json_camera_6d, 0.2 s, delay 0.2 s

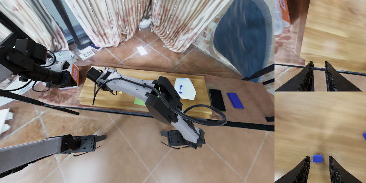R -153 -49 594, -5 -10 99, 100 -9 4, 33. L -353 -41 470, 9 19 98, 98 -18 -6, 21. Camera 555, 2 -40 -92
{"right": {"position": [-0.153, -0.049, 0.594], "rotation": [-0.083, -0.992, -0.100, 0.995, -0.087, 0.041], "gripper": 0.033}, "left": {"position": [-0.353, -0.041, 0.470], "rotation": [-0.161, -0.967, 0.198, 0.983, -0.176, -0.059], "gripper": 0.021}}

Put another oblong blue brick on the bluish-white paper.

{"right": {"position": [-0.155, -0.045, 0.606], "rotation": [-0.079, -0.991, -0.104, 0.995, -0.084, 0.047], "gripper": 0.032}, "left": {"position": [-0.353, -0.041, 0.470], "rotation": [-0.161, -0.967, 0.199, 0.983, -0.176, -0.059], "gripper": 0.022}}
